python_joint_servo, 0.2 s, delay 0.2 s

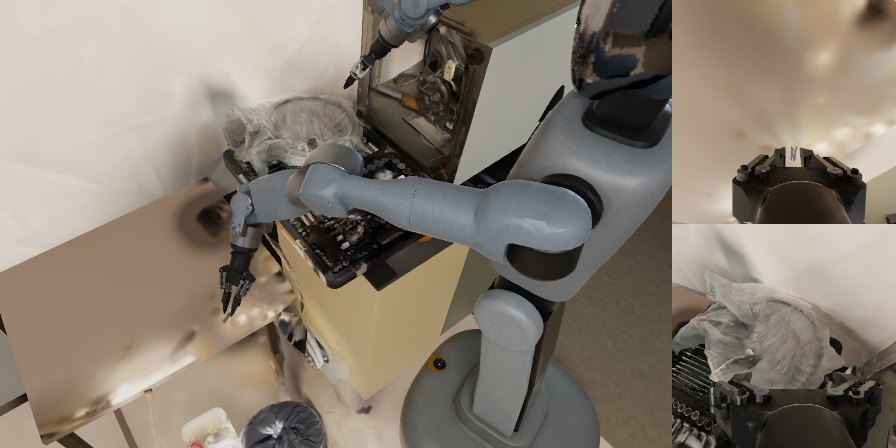R joints -108 -54 66 91 147 -28 24, 656 -213 224, 54 9 -84, 14 -99 -1, 103. L joints -23 -79 126 -37 -40 37 61, 571 415 -100, -12 58 -80, -98 -20 0, 20. Camera -38 734 941, 42 -52 -75, -78 -62 -1
right.servo_j([-1.893, -0.949, 1.145, 1.580, 2.565, -0.488, 0.418])
right.gripper.move(0.103)
left.servo_j([-0.403, -1.373, 2.198, -0.648, -0.697, 0.638, 1.060])
left.gripper.move(0.020)

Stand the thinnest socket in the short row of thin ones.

left.servo_j([-0.401, -1.373, 2.199, -0.651, -0.698, 0.640, 1.052])
left.gripper.move(0.000)
